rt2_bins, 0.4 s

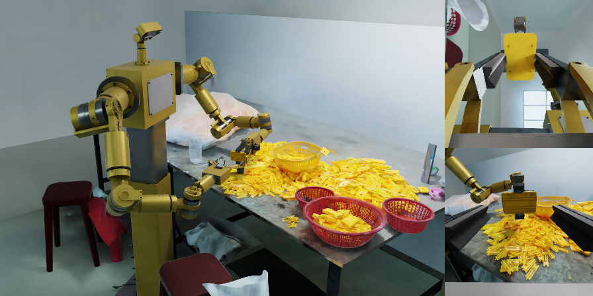R 393 -30 181, 9 100 -2, 100 -9 -2, 90. L 396 27 182, -9 -100 -3, -3 -3 100, 46. Camera 940 -1675 873, -32 88 -34, 94 34 0

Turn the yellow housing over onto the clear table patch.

0 129 131 129 130 126 130 2 128 127 129 125 131 131 142
